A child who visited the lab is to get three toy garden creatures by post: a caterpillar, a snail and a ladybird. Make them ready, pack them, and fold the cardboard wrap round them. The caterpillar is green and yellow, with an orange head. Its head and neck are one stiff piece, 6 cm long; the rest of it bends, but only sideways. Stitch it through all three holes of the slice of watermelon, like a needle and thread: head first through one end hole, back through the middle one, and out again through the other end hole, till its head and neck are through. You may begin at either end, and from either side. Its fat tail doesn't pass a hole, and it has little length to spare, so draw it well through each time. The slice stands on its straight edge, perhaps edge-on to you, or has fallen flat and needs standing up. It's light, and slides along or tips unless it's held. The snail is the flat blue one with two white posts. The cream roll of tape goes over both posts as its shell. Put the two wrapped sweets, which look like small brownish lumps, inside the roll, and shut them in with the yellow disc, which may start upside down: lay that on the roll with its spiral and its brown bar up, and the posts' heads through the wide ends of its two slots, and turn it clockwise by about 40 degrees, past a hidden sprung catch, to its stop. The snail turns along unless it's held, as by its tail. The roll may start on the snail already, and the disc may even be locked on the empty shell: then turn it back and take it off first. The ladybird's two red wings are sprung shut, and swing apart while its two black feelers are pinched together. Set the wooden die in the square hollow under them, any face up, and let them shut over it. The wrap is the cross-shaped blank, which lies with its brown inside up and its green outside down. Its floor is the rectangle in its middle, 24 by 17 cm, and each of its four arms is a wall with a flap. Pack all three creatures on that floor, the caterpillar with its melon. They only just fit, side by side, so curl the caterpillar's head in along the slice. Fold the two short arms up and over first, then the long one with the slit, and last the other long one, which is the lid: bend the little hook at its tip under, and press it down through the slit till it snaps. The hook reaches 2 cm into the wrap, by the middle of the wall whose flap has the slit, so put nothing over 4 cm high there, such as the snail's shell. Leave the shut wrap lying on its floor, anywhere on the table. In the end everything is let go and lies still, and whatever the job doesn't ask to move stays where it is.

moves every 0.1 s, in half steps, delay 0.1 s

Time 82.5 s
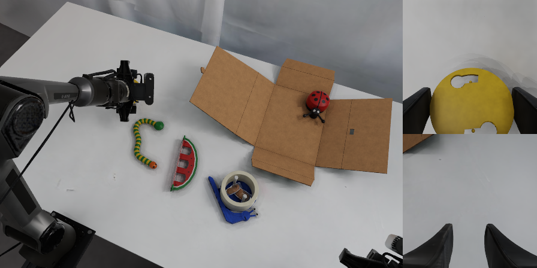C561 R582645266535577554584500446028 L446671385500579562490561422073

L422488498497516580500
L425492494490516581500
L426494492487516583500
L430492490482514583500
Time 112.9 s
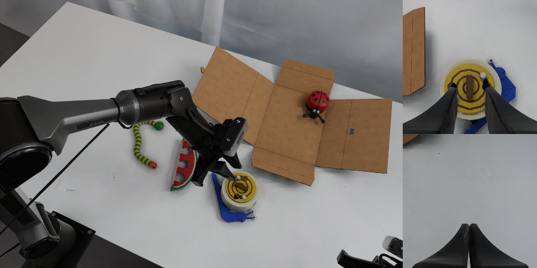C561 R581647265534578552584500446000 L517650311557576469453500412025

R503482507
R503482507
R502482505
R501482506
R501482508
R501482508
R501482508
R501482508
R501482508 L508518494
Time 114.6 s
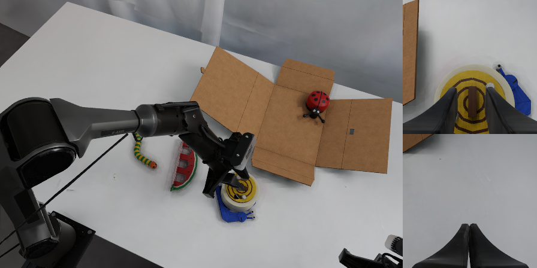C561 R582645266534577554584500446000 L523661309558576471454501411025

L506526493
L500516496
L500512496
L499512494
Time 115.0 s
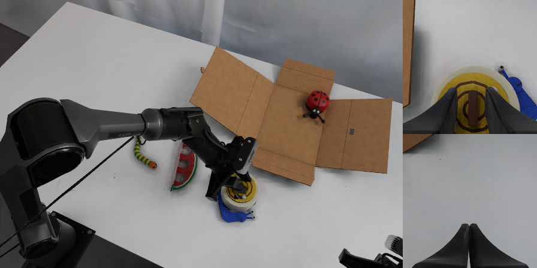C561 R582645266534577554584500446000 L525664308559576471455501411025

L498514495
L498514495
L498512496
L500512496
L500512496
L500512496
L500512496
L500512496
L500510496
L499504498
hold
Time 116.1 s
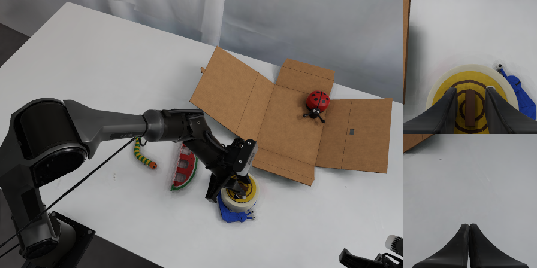C561 R582645266534577554584500446000 L524665308558576470454500411025

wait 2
L500500500500502500491
L500500500500502500491
L500500500500502500486
L500500500498502501487
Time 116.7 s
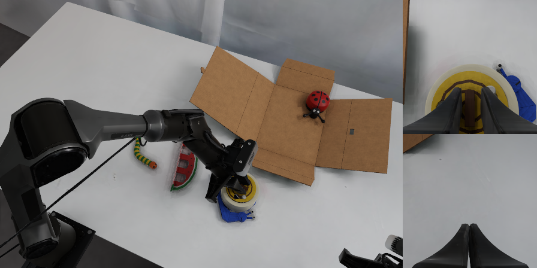C561 R582645266534577554584500446000 L524665307558576470454500411014

L500500500498502501491
L500500500500502500492
L499500498500502500495
L499500498500502500495
hold
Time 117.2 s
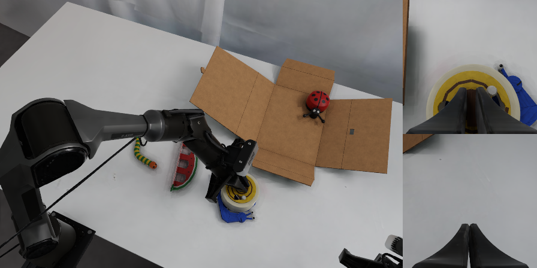C561 R582645266534577554584500446000 L525665307558576470454500411008

hold
L500482500
L500464500
L512426512499492498493
L525392526499482498493
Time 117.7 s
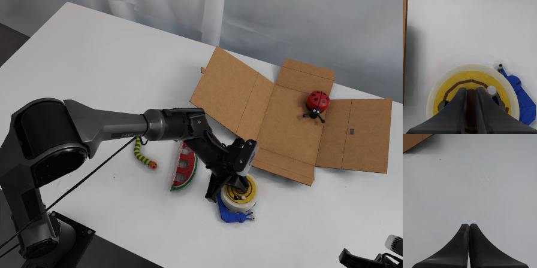C561 R582645266534577554584500446000 L524664307556577469453499412008

L549368550500466496493
L565362567501456493493
L580376585501444493493
L588392594499436494493
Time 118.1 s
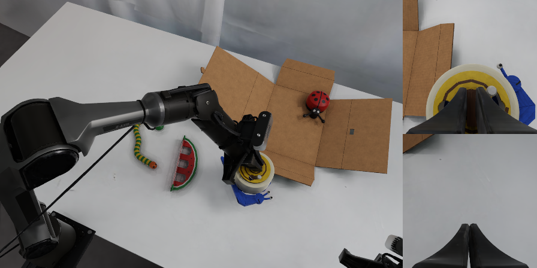C561 R582645266534577554584500446000 L533647316562576480469500405008

L596426601498428495493
L600452611497424493493
L604484613499424492493
L605502617500424489493
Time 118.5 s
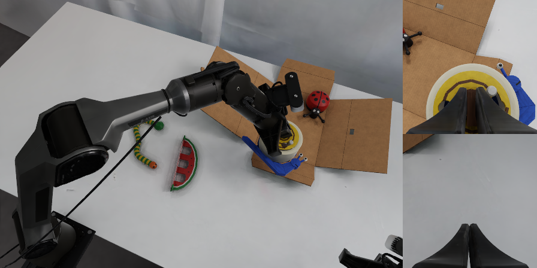C561 R582645266534577554584500446000 L551638335564576507512500401008

L586518597500436491493
L564528574500450491493
L542520549503466492493
L533508535505476491493
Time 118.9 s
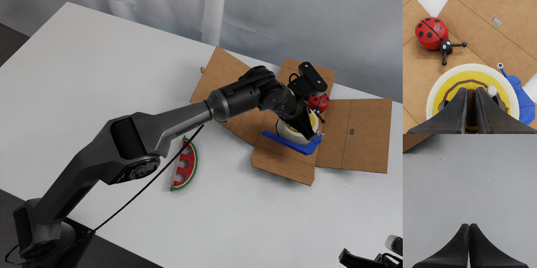C561 R582645266534577554584500446000 L562647347559577525539500408008

L524490524504484489493
L518478516504490489493
L514468511504494489493
L512464508506496489493
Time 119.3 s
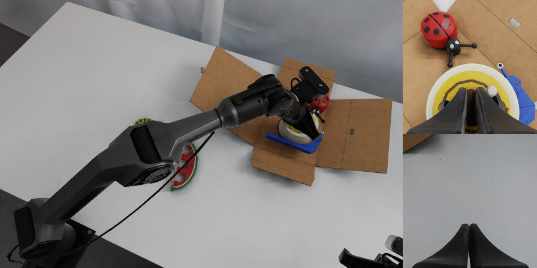C561 R582645266534577554584500446000 L564653351557577529546499411008

L509462505507498490493
L509462505505498491493
L509462505504498489493
L509462505504498489493
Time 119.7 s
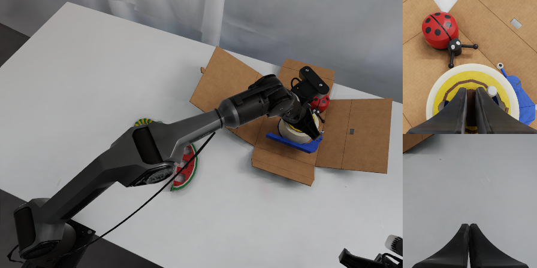C561 R582645266534577554584500446000 L564652351557577530547500412008

L509464505504498489493
L509464505504498489493
L509464505504498489493
L509464505504498489493
L509464505504498489493
L509466505505498491493
L506468504505500491493
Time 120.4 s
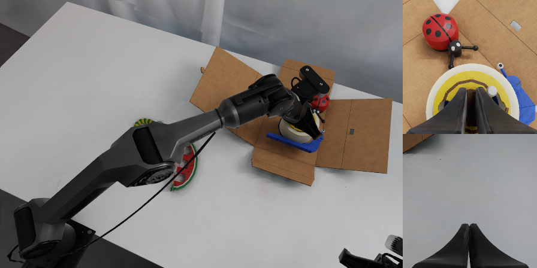C561 R582645266534577554584500446000 L565652351557576530547499412008

L505474502504500494493
L504482500
L502488499
L502488499
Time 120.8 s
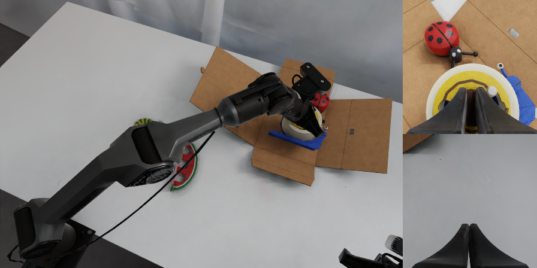C561 R582645266534577554584500446000 L565649351559574531547499412008

L502488499
L502488499
L502488499
L502488499
L502490499
L501490502
L501490502
L501492502
L501492502
L501492502
L501492502
L501492502
L501492502
L501492502
L501492502
L501492502
L501494502
L500496500
hold
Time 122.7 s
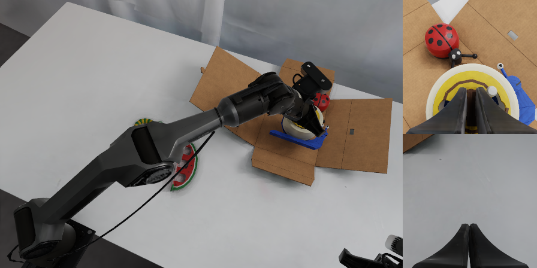C561 R582645266534577554584500446000 L566649351560574531547499412008

hold
L499502503
L497506503
L497518503
L498530505
L500552504499500503493
L500566504498500505493
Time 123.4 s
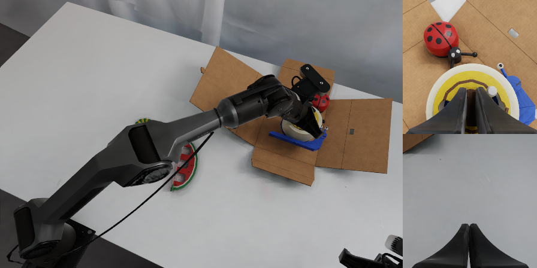C561 R582645266534577554584500446000 L566652351560574531547499412008

L500566504
L500564504
L499560503
L499556503
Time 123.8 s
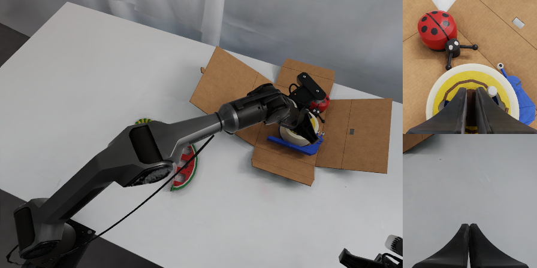C561 R582645266534577554584500446000 L566658351559574531547499412008

L497542503
L497530503
L497524503
L497522503
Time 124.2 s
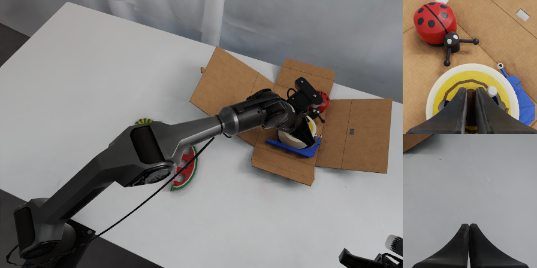C561 R582645266534577554584500446000 L566661351559574531547499412008

L496522502
L496522502
L496522502
L496520502
L497520503
L496518502
L496518502
L498514501
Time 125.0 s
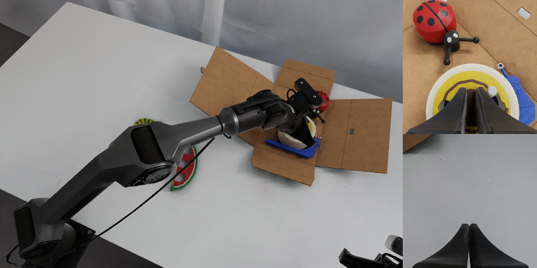C561 R582645266534577554584500446000 L566662351559575531547499412008

L498514501
L498514501
L497514503
L497514503
L498512501
L498512501
L498514501
L498514501
L498514501
L498514501
L499512503
L498512501
L498510501
L498506501
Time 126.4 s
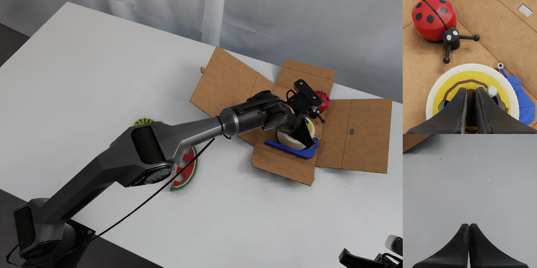C561 R582645266534577554584500446000 L565663351559575531547499412008

L498506501
L498506501499500503514
L498506501499500503513
L498506501499500503508
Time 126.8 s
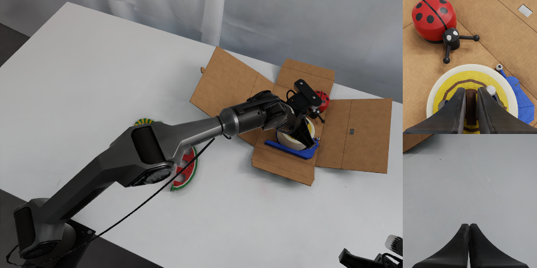C561 R582645266534577554584500446000 L566663351559575531547499412015

L496512500
L496516500
L496516500
L493500499
